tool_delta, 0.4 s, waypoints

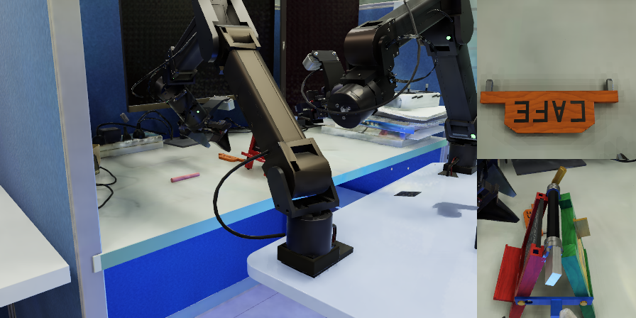R 143 112 780, -48 35 80, 85 -1 52, 26. L -57 225 975, 47 77 43, 69 -1 -73, 80. Camera 267, 0 26 97, 100 0 0

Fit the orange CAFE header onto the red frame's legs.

R500500500500500500501 L504506532506502502499
